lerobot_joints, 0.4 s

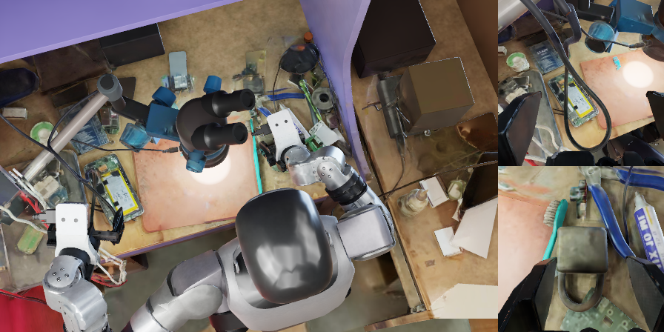R joints -17 -16 16 -25 72 67 -61, 272 -82 39, 63 11 -77, 14 -99 -3, 54. L joints 34 67 99 -35 -66 86 -52, 165 276 265, 75 -30 -59, -36 -93 1, 81. Camera -104 81 1288, 26 -7 -96, -27 -96 0
{"right_j1.pos": -17.1, "right_j2.pos": -16.3, "right_j3.pos": 15.7, "right_j4.pos": -24.5, "right_j5.pos": 72.1, "right_j6.pos": 66.6, "right_j7.pos": -61.0, "right_grip.pos": 66, "left_j1.pos": 33.7, "left_j2.pos": 66.7, "left_j3.pos": 98.9, "left_j4.pos": -34.8, "left_j5.pos": -66.4, "left_j6.pos": 85.6, "left_j7.pos": -52.5, "left_grip.pos": 100}

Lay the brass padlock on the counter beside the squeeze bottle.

{"right_j1.pos": -19.0, "right_j2.pos": -14.9, "right_j3.pos": 16.4, "right_j4.pos": -24.1, "right_j5.pos": 72.1, "right_j6.pos": 66.9, "right_j7.pos": -61.7, "right_grip.pos": 65, "left_j1.pos": 33.7, "left_j2.pos": 66.7, "left_j3.pos": 98.9, "left_j4.pos": -34.8, "left_j5.pos": -66.4, "left_j6.pos": 85.6, "left_j7.pos": -52.5, "left_grip.pos": 100}
